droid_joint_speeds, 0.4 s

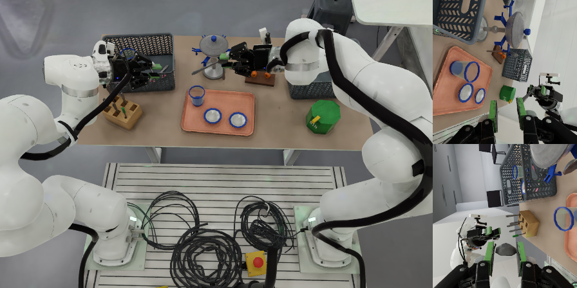R joints 10 -6 17 -132 101 129 -28, 492 -1 261, 22 94 -27, -12 -25 -96, 28. L joints -16 -30 13 -152 -73 132 11, 458 235 244, 38 -81 -44, 34 -32 88, 27. Camera -226 25 1047, 45 0 -89, 1 -100 1

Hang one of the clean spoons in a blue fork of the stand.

[0.01, 0.19, 0.05, 0.41, -1.06, 0.06, 0.97, 1.00, 0.57, 0.13, -0.32, 0.31, 1.43, -0.22, -1.40, 0.68]
